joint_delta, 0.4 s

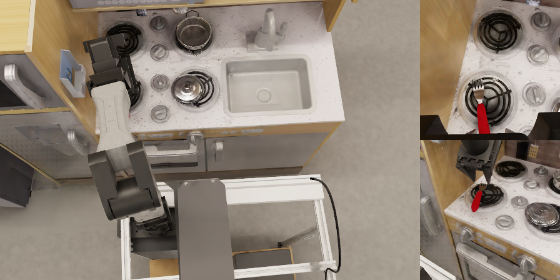R joints 13 86 58 -31 1 2, 324 74 98, 50 10 -86, 19 -98 0, 39. Camera -141 -126 1128, 30 -2 -95, -6 -100 0

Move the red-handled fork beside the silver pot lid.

R511532481527505508501
